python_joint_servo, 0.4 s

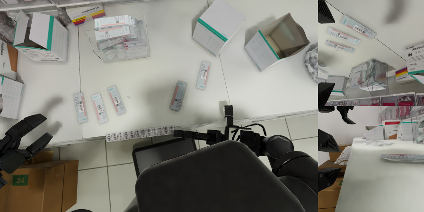R joints 46 -19 -16 -132 -95 66 7, 168 -47 6, 33 91 -26, -9 -24 -97, 30. L joints 64 46 68 -120 164 56 34, 288 346 153, 58 -60 -54, 37 -39 84, 103. Camera 165 28 695, 18 -4 -98, -22 -97 0
right.servo_j([0.811, -0.338, -0.277, -2.299, -1.656, 1.157, 0.126])
right.gripper.move(0.030)
left.servo_j([1.122, 0.807, 1.186, -2.101, 2.871, 0.979, 0.587])
left.gripper.move(0.103)

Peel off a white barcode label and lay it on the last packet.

right.servo_j([0.805, -0.353, -0.232, -2.303, -1.654, 1.109, 0.111])
right.gripper.move(0.000)
